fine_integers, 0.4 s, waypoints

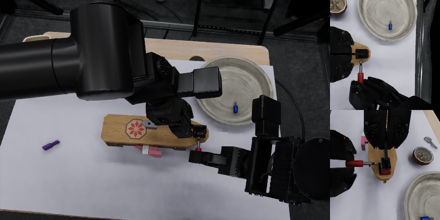R 315 -51 134, 25 48 -84, -1 -86 -50, 14. L 388 -17 161, 1 -42 -91, -100 -1 0, 5. Camera 155 21 759, 41 3 -91, 7 -100 0
31479,-5056,13352,-25969,973,-3338,1382,38837,-1656,16072,19942,-19780,4376,508

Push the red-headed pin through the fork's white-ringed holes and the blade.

31478,-5054,13353,-25969,985,-3335,0,38959,-1635,15596,19943,-19767,4397,0
